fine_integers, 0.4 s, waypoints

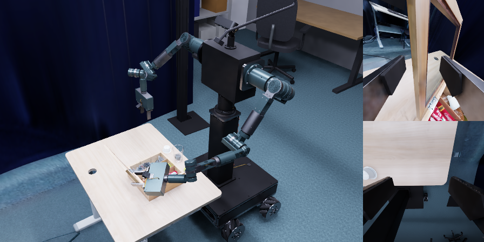R 424 -276 158, 0 0 -100, -1 -100 0, 79. L 755 236 189, 62 -74 -26, -66 -67 33, 52. Camera 1211 1300 1300, -46 -68 -56, -83 56 0
42367,-27607,15800,-31407,127,-4,7948,75479,23611,18863,19864,-5273,12963,5163

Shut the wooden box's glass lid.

42379,-27616,15800,-31411,140,-9,8000,74716,22733,19372,19526,-6079,13320,5176
